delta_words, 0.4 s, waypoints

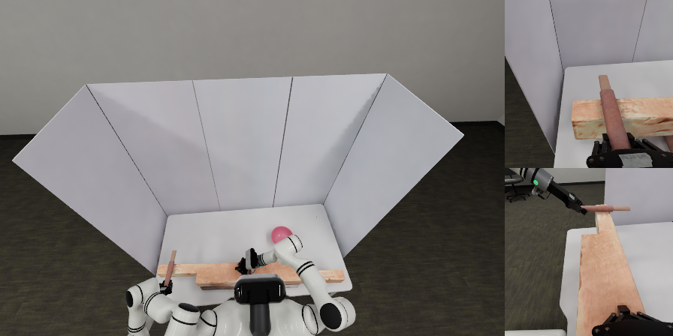R -78 1264 355, -72 70 -2, -3 0 100, 0. L -454 1262 280, -2 63 78, 100 0 2, 30. Camera 1421, 0 75 66, 100 -1 0

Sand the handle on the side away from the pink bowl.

R right 3 down 3 tipright 1 L left 25 down 1 near 3 tipaway 0 close 30
